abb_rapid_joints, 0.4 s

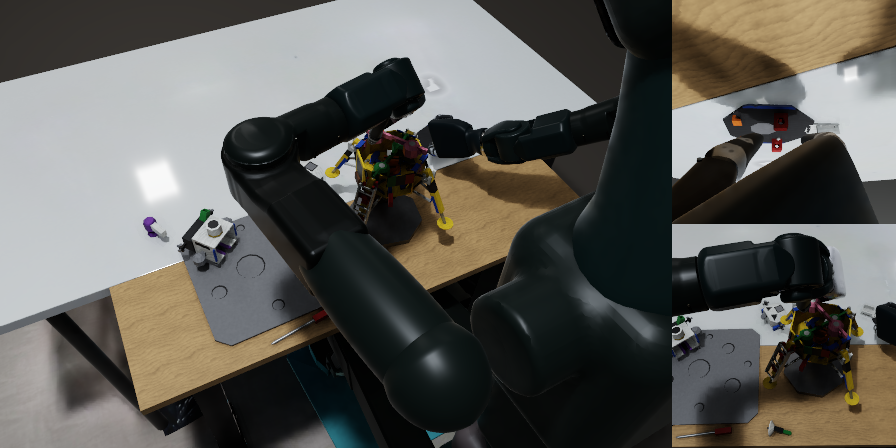R joints -63 -45 91 16 -89 4 17, 580 -249 44, 62 -22 -76, 37 93 3, 34, tips -29 53 215, -22 103 208, -28 67 143, -46 80 131, -69 89 130. L joints -89 22 -73 3 40 -3 -51, 504 -26 223, 32 12 -94, 51 -86 6, 27, tips 7 69 218, 1 117 214, 16 73 153, 34 84 140, 58 94 142. Camera -140 383 901, 56 -28 -78, -45 -89 0
T_ROB_R: MoveAbsJ [-62.7,-44.5,91.0,15.8,-88.5,4.1,17.0], vmax, fine, tool0;
T_ROB_R: g_MoveTo 33.6;
T_ROB_R: Set_thumb [-29.1,53.4,214.8];
T_ROB_R: Set_index [-21.7,102.7,207.9];
T_ROB_R: Set_middle [-27.9,66.7,143.0];
T_ROB_R: Set_ring [-45.8,80.1,131.0];
T_ROB_R: Set_little [-69.2,89.4,129.7];
T_ROB_L: MoveAbsJ [-89.3,22.2,-73.5,3.1,39.7,-3.5,-51.0], vmax, fine, tool0;
T_ROB_L: g_MoveTo 27.3;
T_ROB_L: Set_thumb [7.2,69.3,218.3];
T_ROB_L: Set_index [1.5,116.8,213.7];
T_ROB_L: Set_middle [15.7,73.3,152.7];
T_ROB_L: Set_ring [34.2,84.0,140.3];
T_ROB_L: Set_little [58.2,94.3,142.2];

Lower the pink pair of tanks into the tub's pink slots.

T_ROB_R: MoveAbsJ [-62.5,-43.4,91.2,18.0,-88.9,4.1,15.8], vmax, fine, tool0;
T_ROB_R: g_MoveTo 29.6;
T_ROB_R: Set_thumb [-29.1,53.1,214.8];
T_ROB_R: Set_index [-21.7,102.9,208.0];
T_ROB_L: MoveAbsJ [-89.3,22.2,-73.5,3.1,39.6,-3.4,-51.0], vmax, fine, tool0;
T_ROB_L: g_MoveTo 0.0;
T_ROB_L: Set_middle [15.7,73.3,152.6];
